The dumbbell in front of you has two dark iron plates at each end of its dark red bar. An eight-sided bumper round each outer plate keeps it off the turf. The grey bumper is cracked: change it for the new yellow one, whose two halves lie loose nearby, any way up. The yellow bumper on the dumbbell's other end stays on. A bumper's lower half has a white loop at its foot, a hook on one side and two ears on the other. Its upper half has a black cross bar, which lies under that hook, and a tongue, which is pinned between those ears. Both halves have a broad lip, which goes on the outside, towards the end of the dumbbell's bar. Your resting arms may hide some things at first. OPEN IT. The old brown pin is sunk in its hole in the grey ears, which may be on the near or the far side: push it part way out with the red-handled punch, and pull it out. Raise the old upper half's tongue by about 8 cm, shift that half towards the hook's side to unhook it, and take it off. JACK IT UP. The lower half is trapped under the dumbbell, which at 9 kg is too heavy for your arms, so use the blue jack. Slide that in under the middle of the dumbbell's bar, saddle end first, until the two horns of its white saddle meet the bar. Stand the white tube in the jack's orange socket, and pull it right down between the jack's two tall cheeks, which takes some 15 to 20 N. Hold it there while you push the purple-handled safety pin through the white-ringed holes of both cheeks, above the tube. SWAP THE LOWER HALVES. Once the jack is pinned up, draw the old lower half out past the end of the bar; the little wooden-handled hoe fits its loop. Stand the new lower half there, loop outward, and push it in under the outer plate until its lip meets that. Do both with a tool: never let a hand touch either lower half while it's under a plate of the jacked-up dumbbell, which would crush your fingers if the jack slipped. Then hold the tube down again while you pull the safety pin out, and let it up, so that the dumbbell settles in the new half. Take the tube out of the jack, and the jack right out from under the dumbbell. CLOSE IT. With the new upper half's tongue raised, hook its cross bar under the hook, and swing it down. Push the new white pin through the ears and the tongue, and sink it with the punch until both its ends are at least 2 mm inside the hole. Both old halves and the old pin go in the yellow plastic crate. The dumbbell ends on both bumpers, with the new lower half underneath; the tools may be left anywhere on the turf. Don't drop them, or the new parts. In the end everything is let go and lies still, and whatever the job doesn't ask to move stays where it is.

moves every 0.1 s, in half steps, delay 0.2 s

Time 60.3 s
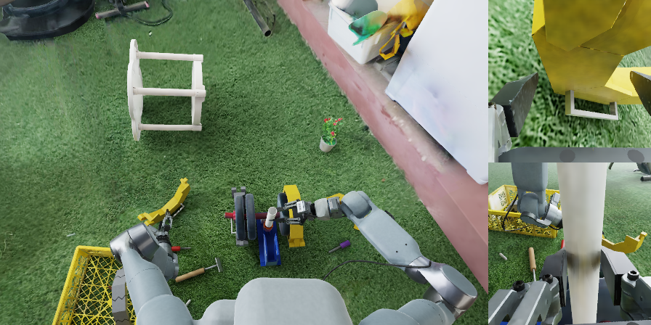C564 R515780332404528497494491599028e630730261 L401855354482550585548429552077e414727296

L534470451499466489493e498478514
L553472480502464486495
L548478489499464485500
L539478493500464487500
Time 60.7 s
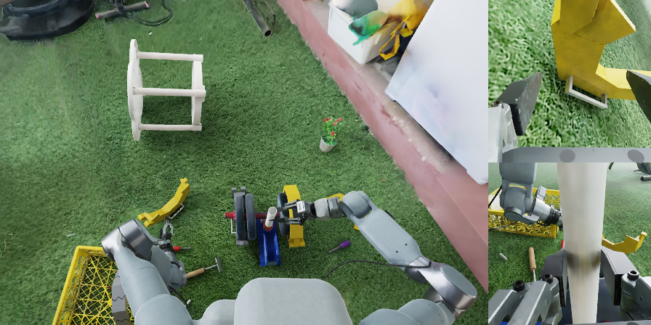C564 R515780332404528497494491599028e630730261 L403848344472550582540428557072e410722297

L533478494500464487500e521488523
L534480492500466487500e531486531
L543478501501470488500
L538480494500466487500
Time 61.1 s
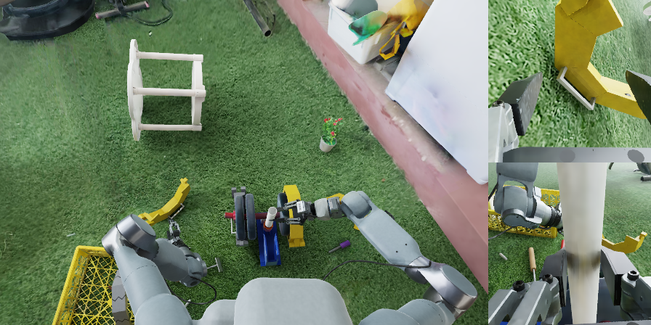C564 R515780332404528497494491599028e630730261 L411843342453553571514425565071e412720300

L538478496500466487500
L539476498500464487500e535478534
L539478498500464487500e544470543
L544472507500468487500
